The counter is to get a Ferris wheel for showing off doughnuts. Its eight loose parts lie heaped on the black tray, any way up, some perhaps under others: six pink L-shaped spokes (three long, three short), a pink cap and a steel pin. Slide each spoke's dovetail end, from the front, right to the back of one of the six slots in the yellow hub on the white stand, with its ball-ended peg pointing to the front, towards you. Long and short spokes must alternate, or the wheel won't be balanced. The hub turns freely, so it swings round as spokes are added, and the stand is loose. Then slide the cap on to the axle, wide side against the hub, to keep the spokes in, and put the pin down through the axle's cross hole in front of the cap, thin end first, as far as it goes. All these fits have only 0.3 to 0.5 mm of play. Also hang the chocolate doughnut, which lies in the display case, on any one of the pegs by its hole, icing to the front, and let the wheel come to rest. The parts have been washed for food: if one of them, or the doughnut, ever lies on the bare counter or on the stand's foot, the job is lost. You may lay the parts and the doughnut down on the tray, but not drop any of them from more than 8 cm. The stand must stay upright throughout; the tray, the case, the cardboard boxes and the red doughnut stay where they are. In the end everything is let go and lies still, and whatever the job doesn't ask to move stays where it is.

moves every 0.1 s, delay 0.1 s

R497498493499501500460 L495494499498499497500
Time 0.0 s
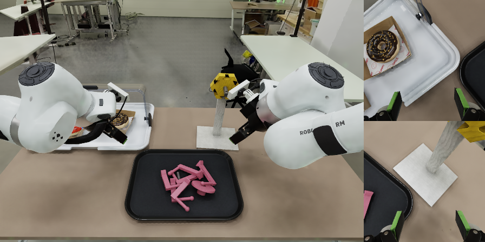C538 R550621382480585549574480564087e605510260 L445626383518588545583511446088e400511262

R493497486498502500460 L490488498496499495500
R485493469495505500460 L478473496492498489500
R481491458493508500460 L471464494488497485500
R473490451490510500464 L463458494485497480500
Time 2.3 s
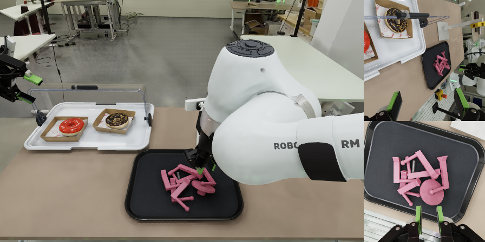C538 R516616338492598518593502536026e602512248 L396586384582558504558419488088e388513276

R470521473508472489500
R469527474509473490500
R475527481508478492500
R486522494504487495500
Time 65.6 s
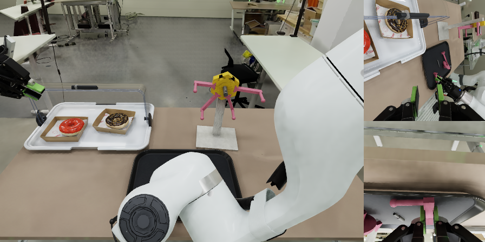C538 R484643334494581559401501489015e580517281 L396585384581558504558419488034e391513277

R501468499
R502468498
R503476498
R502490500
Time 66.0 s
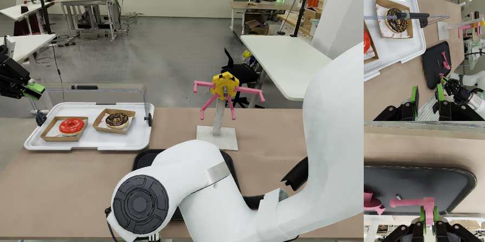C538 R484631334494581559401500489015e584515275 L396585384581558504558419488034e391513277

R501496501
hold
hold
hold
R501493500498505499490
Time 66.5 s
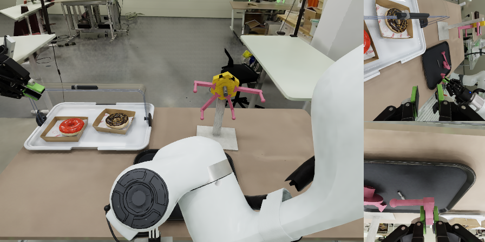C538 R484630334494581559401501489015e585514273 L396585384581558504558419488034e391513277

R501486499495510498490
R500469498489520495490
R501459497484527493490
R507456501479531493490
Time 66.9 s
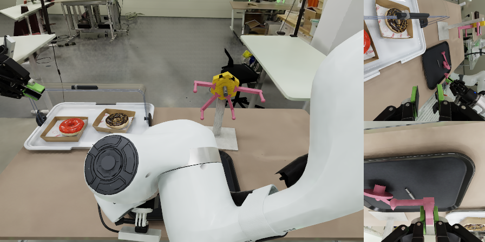C538 R485622334509586550401504511015e584515274 L396585384581558504558419488034e391513277

R514460506477531495490
R527470514475531497490
R533472516474530500490
R538476517474528504490
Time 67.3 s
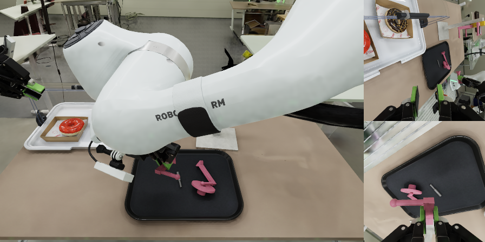C538 R494607337529595509416520550015e581517283 L396585384581558504558419488034e391513277

R538476518474527507490
R539476517474527510490
R538476518474526513490
R538476518477525517490
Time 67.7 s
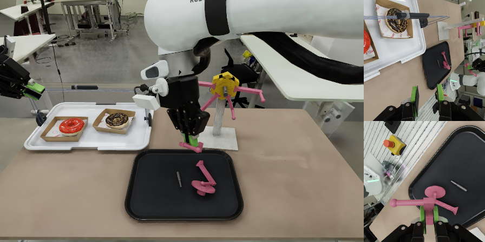C538 R510597345512592463438536570015e587518289 L396585384581558504558419488034e391513277

R537476517478525520490
R537476516481525523490
R537476518483524526490
R536477518487524528490
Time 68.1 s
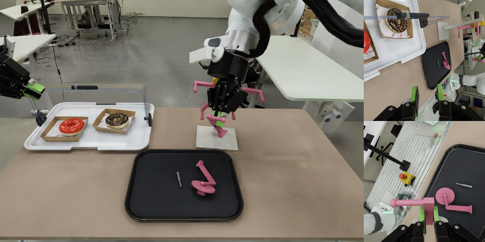C538 R528586355461570440455542579015e598515289 L396585384581558504558419488034e391513277

R535477517489524529490
R531480521493524530490
R527482525496524530490
R517489534501524530490
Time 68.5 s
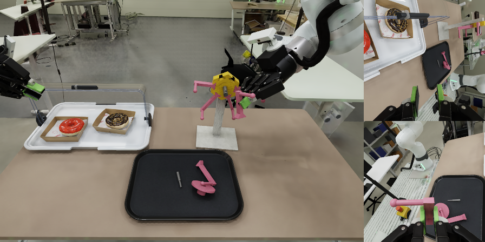C538 R540578364422541452466536587015e605514285 L396585384581558504558419488034e391513277

R509494539505524530490
R502498544506524528490
R501500545506523527490
R502499541505517519490
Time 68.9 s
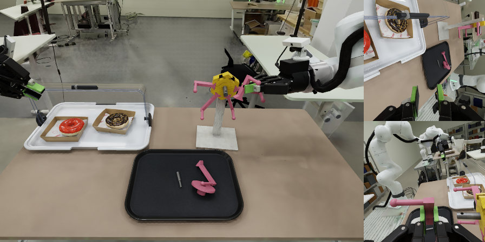C538 R544575383401500489489518598015e608515288 L396585384581558504558419488034e391513277

R503500536504511512490
R501498525502504505490
R501499517
R500500506
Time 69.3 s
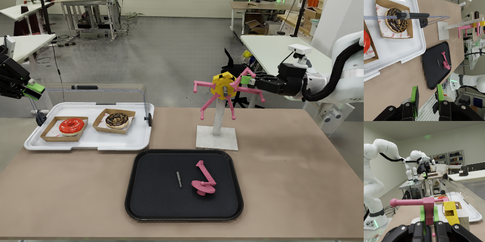C538 R545575394401489498497514599015e609517295 L396585384581558504558419488034e391513277

R500498502
hold
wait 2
R500500503501502498490
R500499507502503497490
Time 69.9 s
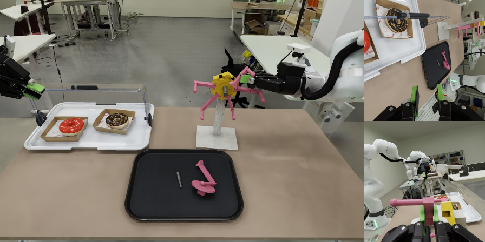C538 R545575395401489499497514599015e609517296 L396585384581558504558419488034e391513277

R500499509502503498490
R499499508
R500501506
R500501505
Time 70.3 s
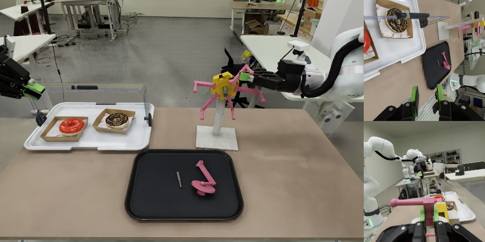C538 R545574397400491501500512599015e609517295 L396585384581558504558419488034e391513277

R500500505
R501499504501501500490
R502498504
R501499501504504499490
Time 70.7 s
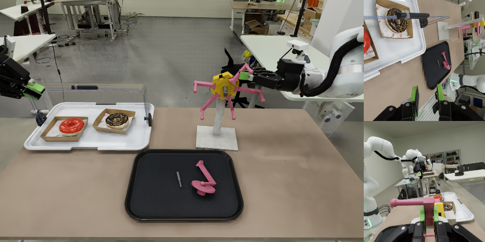C538 R546574399400491502501511599015e609517295 L396585384581558504558419488034e391513277

R500500500508506499490
R499501501509507499490
R500501502508506499490
R500501503504503500490
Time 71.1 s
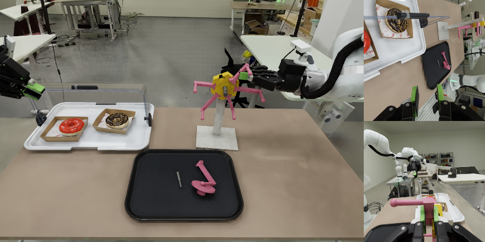C538 R546574399401492508508501600015e608516293 L396585384581558504558419488034e391513277

hold
hold
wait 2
R500500504500501500490
R501500506
